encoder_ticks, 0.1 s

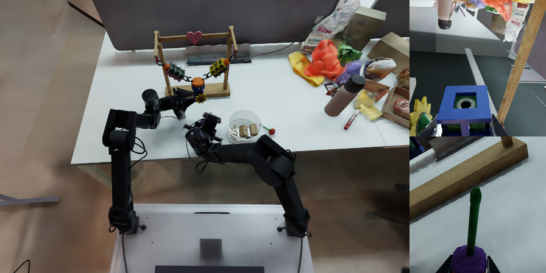R joints 51 122 71 21 49 53, 419 33 63, 93 -1 -37, -18 -88 -43, 25. L joints -8 134 78 63 67 164, 505 74 140, 26 -96 5, 95 25 -19, 38. Camera -95 13 865, 48 2 -87, 1 -100 -1
2632,3442,2851,2287,2603,2647,25,1956,3573,2938,2770,2809,3911,38

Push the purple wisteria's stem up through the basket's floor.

2620,3480,2844,2408,2563,2462,23,1956,3573,2938,2770,2809,3911,0
